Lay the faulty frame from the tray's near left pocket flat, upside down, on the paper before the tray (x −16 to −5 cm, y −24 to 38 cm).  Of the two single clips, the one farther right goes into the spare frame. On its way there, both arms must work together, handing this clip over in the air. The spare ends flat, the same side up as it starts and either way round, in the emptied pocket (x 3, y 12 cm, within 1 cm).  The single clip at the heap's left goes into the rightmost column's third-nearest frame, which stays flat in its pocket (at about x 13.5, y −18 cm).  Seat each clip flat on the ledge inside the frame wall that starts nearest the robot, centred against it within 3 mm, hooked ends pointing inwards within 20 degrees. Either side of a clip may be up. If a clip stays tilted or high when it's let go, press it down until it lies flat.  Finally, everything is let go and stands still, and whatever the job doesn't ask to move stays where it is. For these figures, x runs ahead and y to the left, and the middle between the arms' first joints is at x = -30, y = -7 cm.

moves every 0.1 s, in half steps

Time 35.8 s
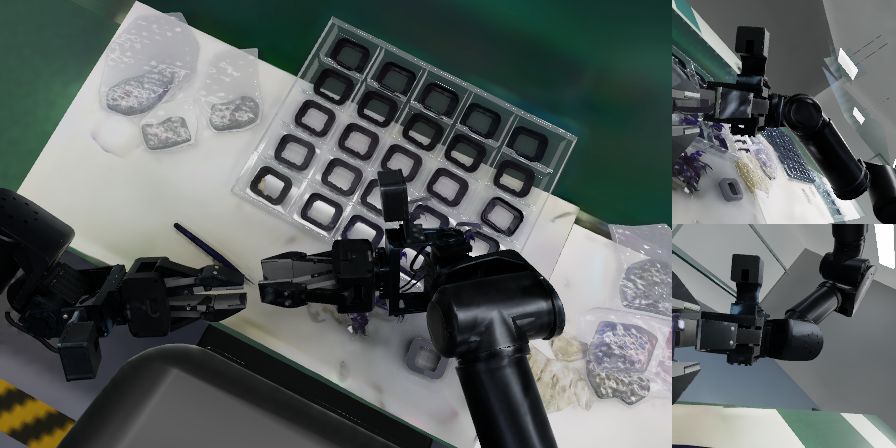C579 R480681270400500494496577563038e554652198 L476683267600501507505558419020e376615270

R499496503 L505500506
hold
hold
hold
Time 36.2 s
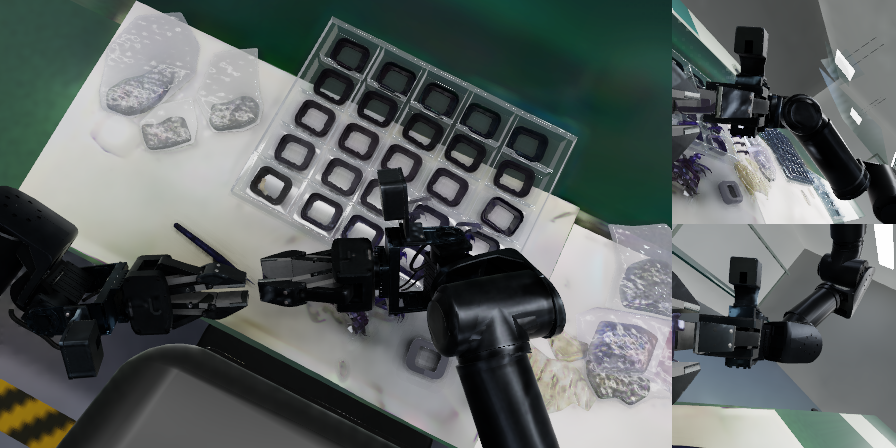C579 R480681270400500494496577563038e554652198 L476683267600501507505558419020e377616270

hold
hold
hold
L511502504
L518504505
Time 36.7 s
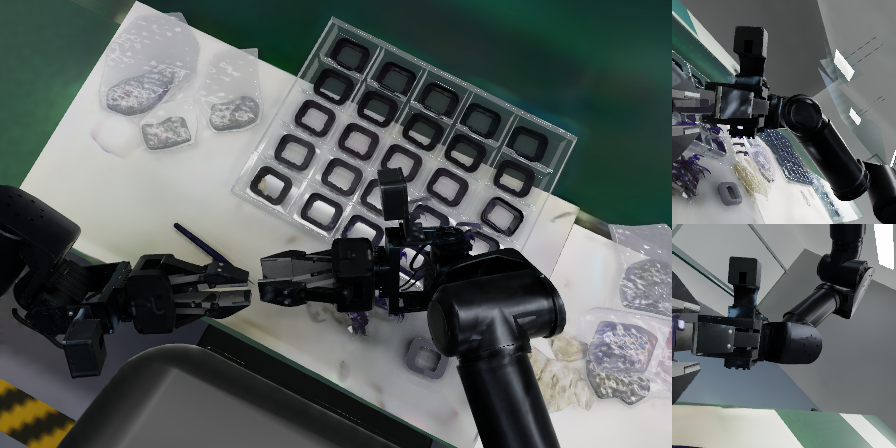C579 R480680270400500494496577563038e554652198 L477683267600501507505558419020e377617270

L515502504
L512502503
L514502502
L514500502
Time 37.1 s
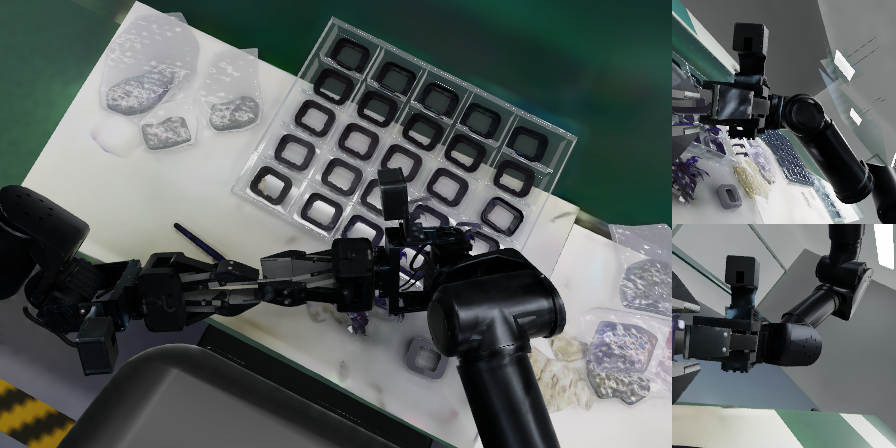C579 R480680270400500494496577563038e554652198 L480684268600501507505558419020e378618270

L512500503
L512500501
L512500501
L512500501
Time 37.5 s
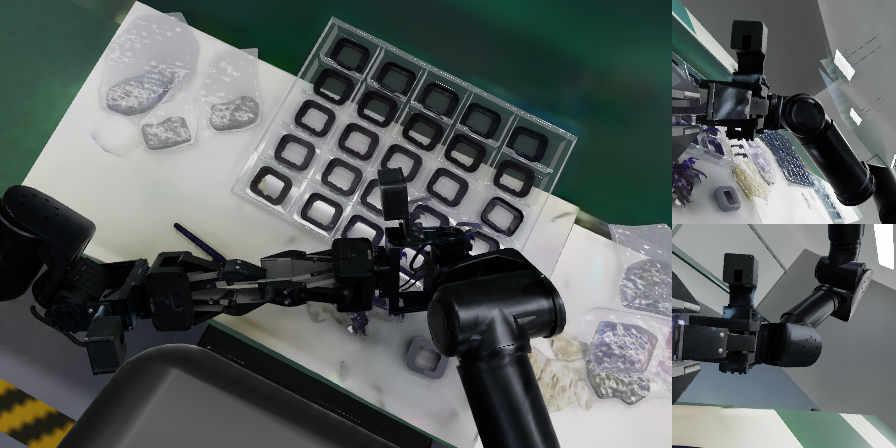C579 R480680270400500494496577563038e554652198 L482684268600501507505558419020e379619270

L509500500
L504500500500500500485
L501500502499500503485
L500500500499500503492
